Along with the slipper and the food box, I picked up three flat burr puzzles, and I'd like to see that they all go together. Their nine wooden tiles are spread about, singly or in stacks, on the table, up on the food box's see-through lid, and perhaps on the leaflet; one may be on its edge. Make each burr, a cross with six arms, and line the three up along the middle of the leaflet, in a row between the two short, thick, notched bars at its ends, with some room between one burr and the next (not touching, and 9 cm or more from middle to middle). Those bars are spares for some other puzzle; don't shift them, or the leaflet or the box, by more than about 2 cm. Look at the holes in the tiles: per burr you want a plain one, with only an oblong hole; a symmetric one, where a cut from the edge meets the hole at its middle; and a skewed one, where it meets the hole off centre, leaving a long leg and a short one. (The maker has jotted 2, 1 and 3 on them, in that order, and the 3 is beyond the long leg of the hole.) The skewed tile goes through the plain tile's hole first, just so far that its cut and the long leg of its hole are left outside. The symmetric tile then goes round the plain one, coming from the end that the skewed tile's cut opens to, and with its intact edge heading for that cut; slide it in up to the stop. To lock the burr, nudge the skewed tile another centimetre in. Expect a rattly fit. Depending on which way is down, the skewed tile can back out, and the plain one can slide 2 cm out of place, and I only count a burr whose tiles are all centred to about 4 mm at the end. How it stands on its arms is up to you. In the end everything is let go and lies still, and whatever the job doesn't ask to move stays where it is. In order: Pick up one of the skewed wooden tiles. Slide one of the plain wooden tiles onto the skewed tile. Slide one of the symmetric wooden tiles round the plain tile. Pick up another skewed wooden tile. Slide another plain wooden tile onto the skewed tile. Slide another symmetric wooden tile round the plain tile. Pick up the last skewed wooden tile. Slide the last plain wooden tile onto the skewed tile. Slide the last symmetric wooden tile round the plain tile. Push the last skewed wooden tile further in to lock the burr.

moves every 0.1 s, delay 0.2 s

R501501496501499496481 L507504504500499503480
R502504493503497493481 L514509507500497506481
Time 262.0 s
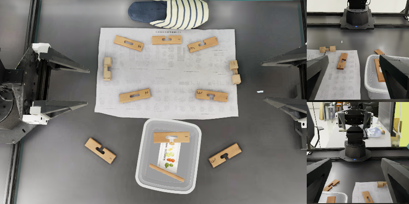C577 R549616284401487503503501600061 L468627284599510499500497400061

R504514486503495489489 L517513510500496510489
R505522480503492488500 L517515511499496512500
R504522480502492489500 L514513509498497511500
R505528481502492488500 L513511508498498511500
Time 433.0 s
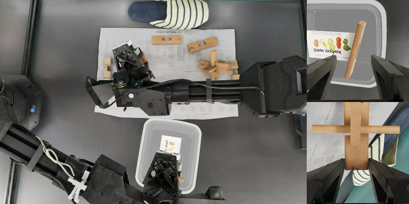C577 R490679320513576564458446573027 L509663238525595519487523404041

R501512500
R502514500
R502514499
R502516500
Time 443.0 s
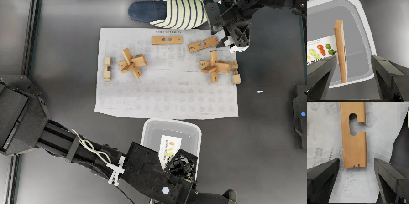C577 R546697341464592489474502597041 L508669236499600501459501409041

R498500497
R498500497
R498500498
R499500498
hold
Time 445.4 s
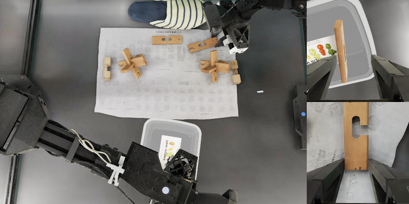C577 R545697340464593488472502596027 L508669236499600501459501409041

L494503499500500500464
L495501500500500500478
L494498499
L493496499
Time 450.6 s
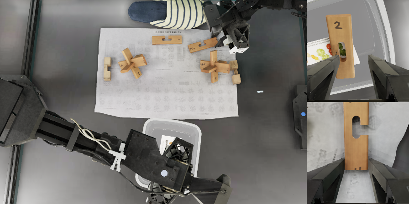C577 R545697340465593487472503596027 L507675242498600501459500409037

R494467502502483501490 L515508504
R492468502501481501490 L509512502
R491470502501484501490 L505509500
R492473502501488501490 L503507499
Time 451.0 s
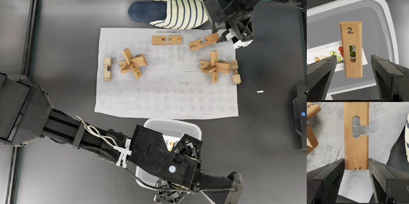C577 R544687340467593482458503591027 L512671244500600501459501409040

R492476501502490501490 L503508499
R494483501502493501490 L503508498
R494485500502494501490 L502508499
R493486500502495501490 L501506499
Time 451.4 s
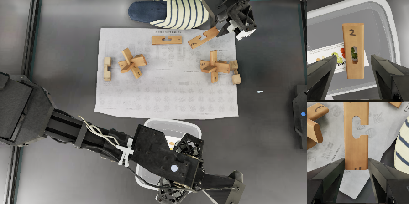C577 R542681341470593478448503586027 L512672244500600501459501409040

R494486499501495501490 L501503499
R494486499501495501490 L500502499
R494486499501495501490
R493486499502495502490
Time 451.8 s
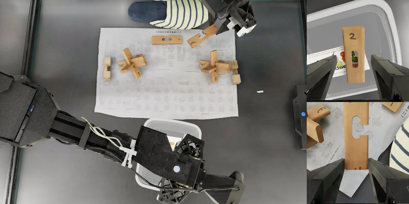C577 R541678341470593477445503583027 L512673244499600501459501409040

R494490498501496501490
R496492499
R497494499
R498496499
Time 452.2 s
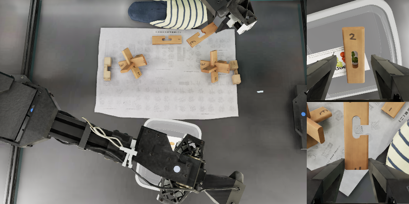C577 R540675341471593476442503581027 L512673244499600501459501409040

R497496500
R497496499
R498496500
R499497500
R499498500
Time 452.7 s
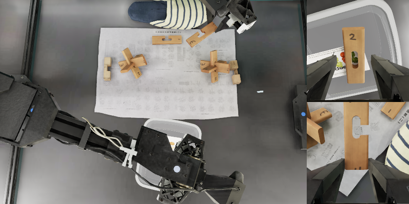C577 R539675341471593476441502581027 L512673244499600501459501409040

hold
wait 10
L498502501
L497504501
L494507502
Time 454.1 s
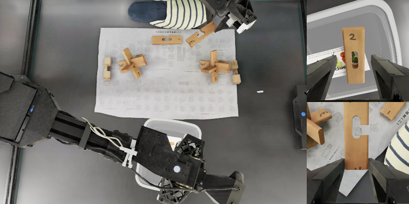C577 R539674341471593476441502580027 L513673244499600501459501409040

L493505502
L494503503
L496497502
L496496502
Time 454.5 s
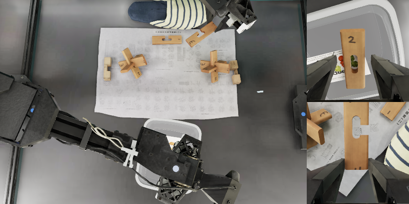C577 R539674341471593476441502580027 L511677244498600502459500409040

L496496502
L494498502
L495498503
L496497503
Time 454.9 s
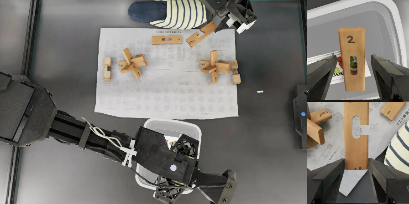C577 R539674341471593476441502580027 L510679244498600502459500409040

L497496502
L496499502
L497498501
L497498502
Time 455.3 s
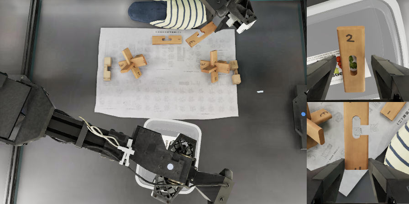C577 R539674341471593476441502580027 L509680245499600501459501409040

L497498502
L498498502
L497498502
L497498502
L497498501
L499498501
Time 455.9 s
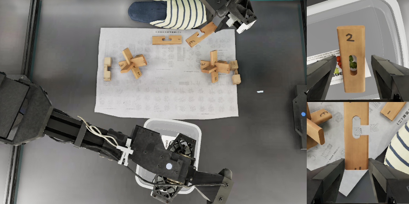C577 R539674341471593476441502580027 L509680245499600501459501409040

L500499501
hold
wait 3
L500499501500499500460
L500499501500499500460
